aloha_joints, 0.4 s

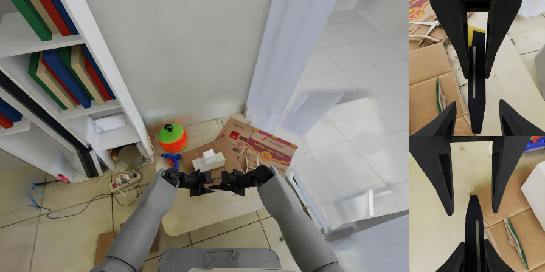R joints 2 -10 18 77 33 2 66, 420 -18 111, 0 71 -70, 100 -1 0, 20. L joints -1 16 -22 -74 -20 -9 63, 419 32 114, 0 -81 -59, -100 0 0, 42. Torso joints -545. Base. Camera 161 60 990, 51 1 -86, 0 -100 0
[-0.016, 0.277, -0.376, -1.293, -0.342, -0.151, 1.108, 0.47, 0.042, -0.182, 0.317, 1.352, 0.579, 0.032, 1.153, 0.22, -0.545, 0.000, 0.000, 0.000]

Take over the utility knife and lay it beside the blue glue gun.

[-0.007, 0.268, -0.379, -1.271, -0.348, -0.159, 1.099, 0.45, 0.042, -0.182, 0.317, 1.353, 0.579, 0.032, 1.153, 0.07, -0.545, 0.000, 0.000, 0.000]
